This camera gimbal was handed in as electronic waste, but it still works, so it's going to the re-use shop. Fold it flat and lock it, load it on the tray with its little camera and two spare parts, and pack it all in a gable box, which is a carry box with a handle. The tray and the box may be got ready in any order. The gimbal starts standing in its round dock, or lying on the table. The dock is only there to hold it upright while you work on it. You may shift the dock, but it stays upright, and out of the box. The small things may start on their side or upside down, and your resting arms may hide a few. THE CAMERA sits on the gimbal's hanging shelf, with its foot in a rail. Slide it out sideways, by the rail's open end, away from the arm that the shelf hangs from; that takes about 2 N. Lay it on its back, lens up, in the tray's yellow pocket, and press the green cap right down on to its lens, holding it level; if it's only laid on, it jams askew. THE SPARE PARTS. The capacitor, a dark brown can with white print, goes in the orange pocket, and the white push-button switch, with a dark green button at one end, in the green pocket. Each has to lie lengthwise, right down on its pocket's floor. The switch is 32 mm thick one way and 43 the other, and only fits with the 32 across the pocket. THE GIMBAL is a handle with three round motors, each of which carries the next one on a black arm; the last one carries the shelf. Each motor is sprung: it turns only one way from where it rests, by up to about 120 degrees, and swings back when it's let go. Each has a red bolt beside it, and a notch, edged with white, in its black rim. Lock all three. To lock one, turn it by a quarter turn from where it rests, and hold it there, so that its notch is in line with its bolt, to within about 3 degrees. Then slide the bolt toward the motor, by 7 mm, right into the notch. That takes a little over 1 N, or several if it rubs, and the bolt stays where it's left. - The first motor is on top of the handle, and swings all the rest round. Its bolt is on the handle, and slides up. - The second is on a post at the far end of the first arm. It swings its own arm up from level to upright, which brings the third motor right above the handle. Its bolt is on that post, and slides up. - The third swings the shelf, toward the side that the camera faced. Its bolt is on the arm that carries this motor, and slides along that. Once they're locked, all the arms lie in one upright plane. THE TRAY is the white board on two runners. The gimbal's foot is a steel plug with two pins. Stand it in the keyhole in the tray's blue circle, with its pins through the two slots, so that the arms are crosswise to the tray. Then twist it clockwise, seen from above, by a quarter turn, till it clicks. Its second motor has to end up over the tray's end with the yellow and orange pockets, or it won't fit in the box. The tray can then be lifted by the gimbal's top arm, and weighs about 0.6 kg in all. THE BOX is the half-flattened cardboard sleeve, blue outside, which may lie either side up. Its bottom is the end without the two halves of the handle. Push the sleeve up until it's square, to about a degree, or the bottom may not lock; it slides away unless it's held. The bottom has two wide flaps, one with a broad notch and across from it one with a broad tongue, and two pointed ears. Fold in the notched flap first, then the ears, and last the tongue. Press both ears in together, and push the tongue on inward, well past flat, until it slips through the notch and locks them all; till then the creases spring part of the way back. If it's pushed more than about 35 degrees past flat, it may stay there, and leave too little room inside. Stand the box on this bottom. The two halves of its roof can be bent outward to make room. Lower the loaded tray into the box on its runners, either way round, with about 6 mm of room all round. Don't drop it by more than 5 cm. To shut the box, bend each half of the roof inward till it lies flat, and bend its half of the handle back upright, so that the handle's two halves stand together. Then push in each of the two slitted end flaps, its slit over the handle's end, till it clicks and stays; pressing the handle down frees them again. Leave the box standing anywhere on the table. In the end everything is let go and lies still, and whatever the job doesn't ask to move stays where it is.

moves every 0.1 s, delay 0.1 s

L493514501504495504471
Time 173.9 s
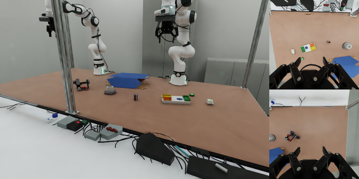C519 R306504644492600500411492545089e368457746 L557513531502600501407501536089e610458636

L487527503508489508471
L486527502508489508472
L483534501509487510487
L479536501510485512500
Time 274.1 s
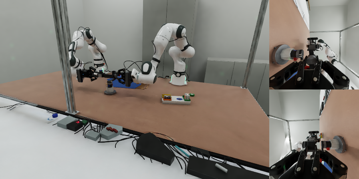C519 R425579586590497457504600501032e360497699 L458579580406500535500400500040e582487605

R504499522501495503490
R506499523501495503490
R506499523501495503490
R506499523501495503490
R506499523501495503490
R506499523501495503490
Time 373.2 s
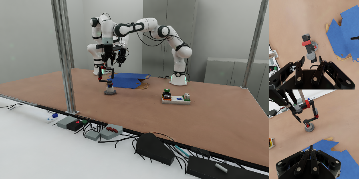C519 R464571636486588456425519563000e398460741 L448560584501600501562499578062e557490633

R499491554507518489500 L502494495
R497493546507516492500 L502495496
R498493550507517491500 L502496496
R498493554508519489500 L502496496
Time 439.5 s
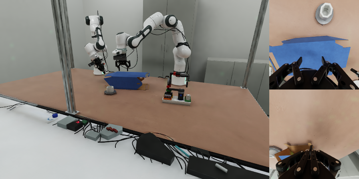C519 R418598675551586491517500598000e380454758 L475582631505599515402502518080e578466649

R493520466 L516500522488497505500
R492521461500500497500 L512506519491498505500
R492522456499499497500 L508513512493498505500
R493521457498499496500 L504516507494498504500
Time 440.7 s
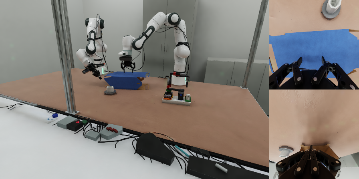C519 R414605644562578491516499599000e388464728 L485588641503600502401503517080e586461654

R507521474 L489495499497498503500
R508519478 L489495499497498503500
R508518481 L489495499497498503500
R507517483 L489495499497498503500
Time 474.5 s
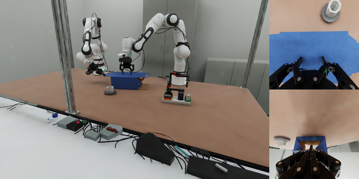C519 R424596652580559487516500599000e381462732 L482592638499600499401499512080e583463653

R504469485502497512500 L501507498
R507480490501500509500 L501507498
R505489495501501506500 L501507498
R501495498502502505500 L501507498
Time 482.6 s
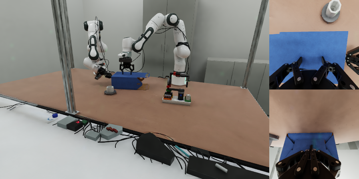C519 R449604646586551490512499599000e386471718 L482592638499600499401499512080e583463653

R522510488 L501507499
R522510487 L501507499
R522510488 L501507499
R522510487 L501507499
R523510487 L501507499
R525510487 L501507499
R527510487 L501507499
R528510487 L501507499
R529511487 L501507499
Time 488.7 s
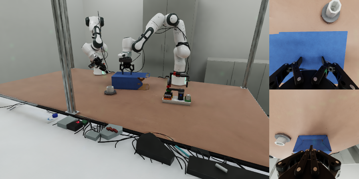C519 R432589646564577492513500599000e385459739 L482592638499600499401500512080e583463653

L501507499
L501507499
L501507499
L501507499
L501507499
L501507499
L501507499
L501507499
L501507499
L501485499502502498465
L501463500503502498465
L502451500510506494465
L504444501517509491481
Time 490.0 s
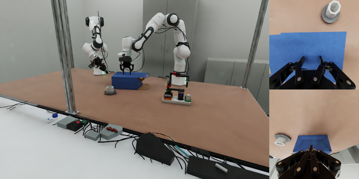C519 R432589646563577492513500599000e385459739 L482590637501600500401501513057e584462653

L510444502523510490495
L513446502526511489500
L521456502527511492500
L525464503528511494500
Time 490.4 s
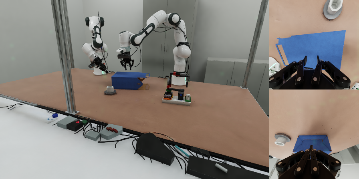C519 R432589646563577492513500599000e385459739 L487577635513598517403509522045e585462650

L528474503529509500500
L530479503530508505500
L532482502531507509500
L535483503531506511500
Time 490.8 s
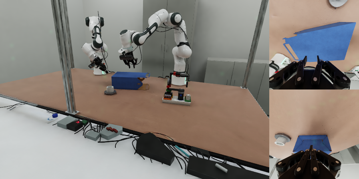C519 R432589646563577492513500599000e385459739 L496572632518590539405505532045e587462646

L538481504531506512500
L538479505531505513500
L536476505527503519500
L534476505523500523500
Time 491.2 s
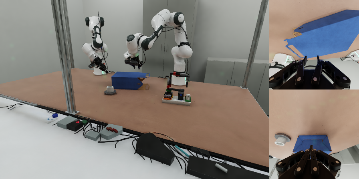C519 R432589646563577492513500599000e385459739 L509573628514578562407488536045e589462641

L534475505520498527500
L536473506519496529500
L536471506519496530500
L535471505519495530500
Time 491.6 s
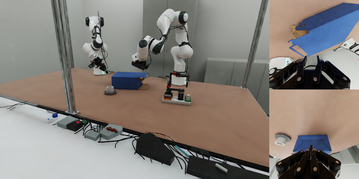C519 R432589645564577491513500599000e385459739 L520573625498567575412463530045e596460639

L533472504518495530500
L531473503518494531500
L528474501513492532500
L527475499508490532500
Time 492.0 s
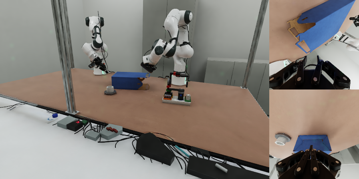C519 R432589645564577491513500599000e385459739 L534571624480551584423439519045e603458638

L526477498504488533500
L525477499502487534500
L521484500501486534500
L516493501501485534500
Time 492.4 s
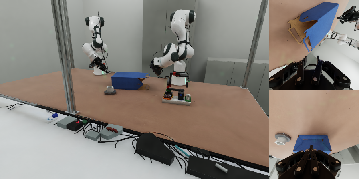C519 R432589645564577491513500599000e385459739 L545572621461541583439421510045e609458637

L505503503500485534500
L496512503500485533500
L489518502500486531500
L485521500500487527500
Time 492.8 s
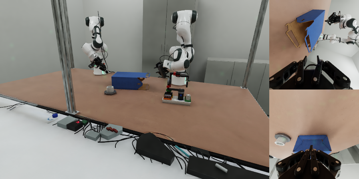C519 R432589646563577492513500599000e385459739 L551576623441528576463407505045e610458634

L484519497500489523500
L484515495500492517500
L484510493500495513500
L484504491500496510500
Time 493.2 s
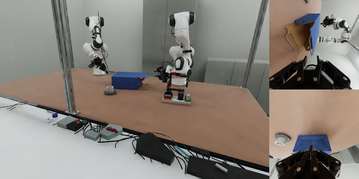C519 R432589646564577492513500599000e385459739 L551585626432517571477403502045e603464624

L483500489499497508500e494509486
L483498488499496508500e497507489
L483498488498496508500
L485500487498495507500
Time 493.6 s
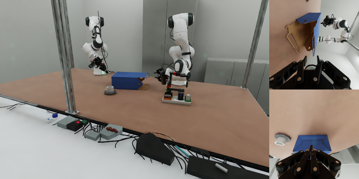C519 R432589646564577492513500599000e385459739 L550588627432515572479402501045e600467619

L485501488498496507500
L485500488498496506500
L485498488497496506500
L485496488497496506500
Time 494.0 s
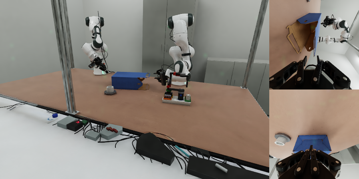C519 R432589646564577492513500599000e385459739 L550590627431514571480402500045e599468618

L485494488497496506500
L486494488497496506500
L486494488497496506500
L486494488497496506500
L486494488497496506500
L486494488497496506500
L488494491498497505500
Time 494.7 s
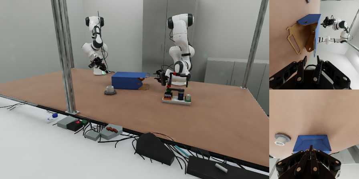C519 R432589646564577492513500599000e385459739 L549590625430514570481402501045e599468617

L492495494499498504500
L496495497
L498496499
L498496499
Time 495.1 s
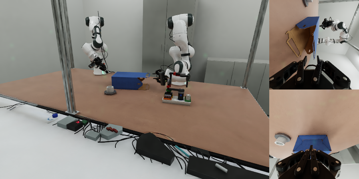C519 R432589646564577492513500599000e385459739 L547590624429514569483401503045e598468617

L498496499
L498496499
L498496500
L498496500
L499497500
L499497500
L499497500
L500498500
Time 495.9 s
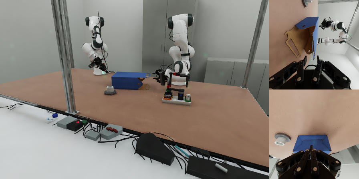C519 R432589646564577492513500599000e385459739 L546589624428513569484401503045e598468617

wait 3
L492500509
L486502516
L484503519
L485505523
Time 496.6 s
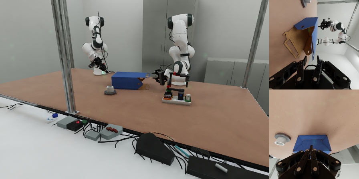C519 R432589646564577492513500599000e385459739 L544589625428511568486401502045e598469617

L487506522
L489507521
L492507517498501498500
L493507515
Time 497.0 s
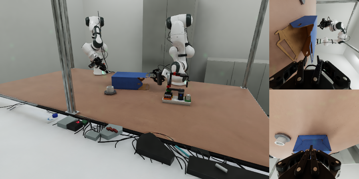C519 R432589646564577492513500599000e385459739 L540589629428509568487401500045e596469618

L494507513
L494507513
L494507514
L494507515
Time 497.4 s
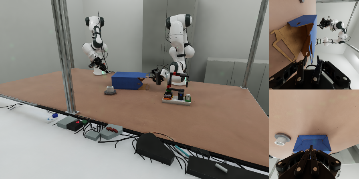C519 R432589646564577492513500599000e385459739 L537589631428509568488401500045e595469618

L495507514
L498506511
L500506509
L501506507
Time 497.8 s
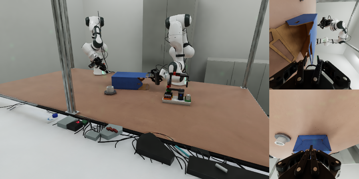C519 R432589646564577492513500599000e385459739 L536589633428509569488401500045e594469619

L501506507
L501505507
L501505507
L501505507
L501505507
L501505507
L500504507
L500501505
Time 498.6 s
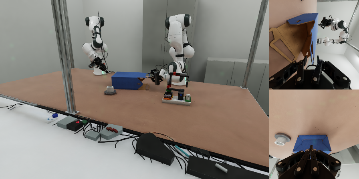C519 R432589646564577492513500599000e385459739 L536591634428511569486401501045e594469619

L500499502
L501498499
L501497498
L501497498
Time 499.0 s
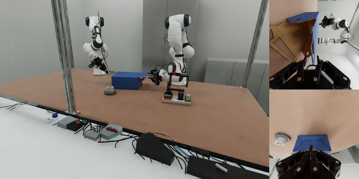C519 R432589646564577492513500599000e385459739 L536592635428512569486401502045e593469619

L501497498
L501497498
L501497498
L501497499
L500497499
L500497500
L500497501
L500497501
L500497501
L500497501
L500497501500500500460
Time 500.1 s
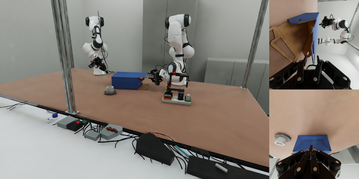C519 R432589646564577492513500599000e385459739 L536592634428512569485401502045e593469619

L500497500500500500460
L500497500500500500460
L500497500500500500471
L500497500500500500485
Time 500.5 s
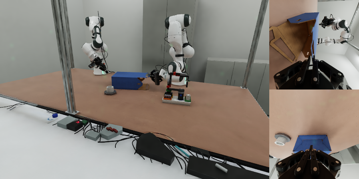C519 R432589646564577492513500599000e385459739 L536591634428512569486401502010e593469619

L500497500500500500495
L500498500500500500495
L500498500500500500495
hold
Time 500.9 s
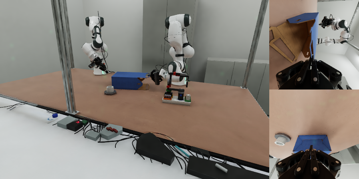C519 R432589646564577492513500599000e385459739 L536591634428512568486401502004e594468620

hold
hold
hold
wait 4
L498491501499500493496
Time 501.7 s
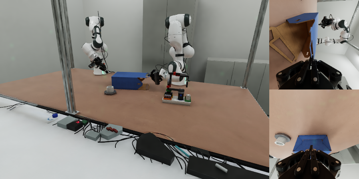C519 R432589646564577492513500599000e385459739 L536591634428512568486401502004e594468621

L495481501499500487496
L493471502498500482496
L491462502497500480496
L493454504496500479496
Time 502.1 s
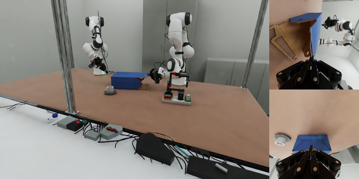C519 R432589646564577492513500599000e385459739 L534588634430521568474404502003e599463628

L496450505495501479496
L498448506495501478496
L498448506495501478496
L498449505495501478496
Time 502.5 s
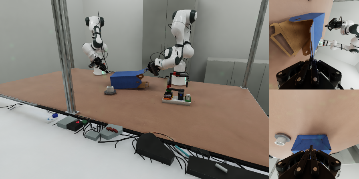C519 R432589646564577492513500599000e385459739 L530575635436537567454411504003e616455648

L497451504495502478496
L497452502495502478496
L495453500495502478496
L493452498495502478496
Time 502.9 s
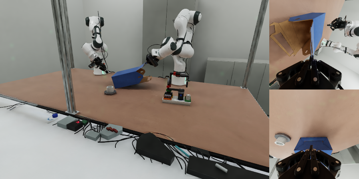C519 R432589646564577492513500599000e385459739 L529561637444549567439421506003e631455662

L493450498495502478496
L494453498496503477496
L494456498496503476496
L495460498496503475496
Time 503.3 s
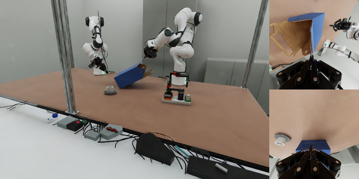C519 R432589646564577492513500599000e385459739 L526545638456563564423437508003e636457671

L495462497496503475496
L494466496496502475496
L493470494496502474496
L491475493497503473496
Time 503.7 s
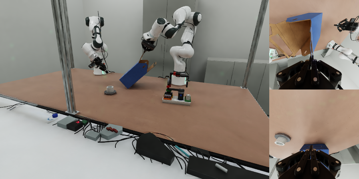C519 R432589646564577492513500599000e385459739 L525533640470573562411455510003e635457672

L489478492497503473496
L487486490498503476496
L486492488499503479496
L487497488500503483496
